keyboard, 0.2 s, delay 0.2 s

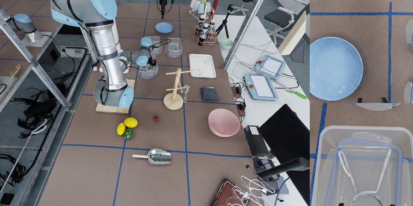R -48 956 1049, 2 97 24, 100 0 -7, 68. L 85 799 1603, 0 100 0, -6 0 -100, 31. Camera 1002, 1 82 57, 100 -1 0

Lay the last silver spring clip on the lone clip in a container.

R> r14 s3
